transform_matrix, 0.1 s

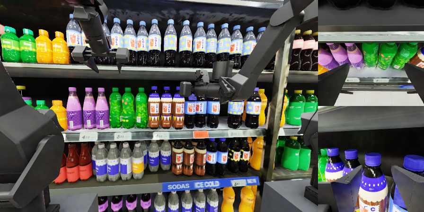R 413 -100 215, 88 46 6, 47 -89 0, 45. L 352 250 287, 77 1 -64, 1 -100 0, 86. Camera -134 77 194, 99 -8 -11, -8 -100 1
right matrix: -0.051 0.465 0.884 0.413 -0.029 -0.885 0.464 -0.100 0.998 -0.002 0.059 0.215; gripper: 0.045
left matrix: 0.637 0.009 0.770 0.352 0.003 -1.000 0.010 0.250 0.771 -0.004 -0.637 0.287; gripper: 0.086

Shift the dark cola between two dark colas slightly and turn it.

right matrix: -0.054 0.246 0.968 0.404 -0.026 -0.969 0.245 -0.137 0.998 -0.012 0.059 0.216; gripper: 0.046
left matrix: 0.636 0.009 0.772 0.352 0.002 -1.000 0.009 0.250 0.772 -0.004 -0.636 0.287
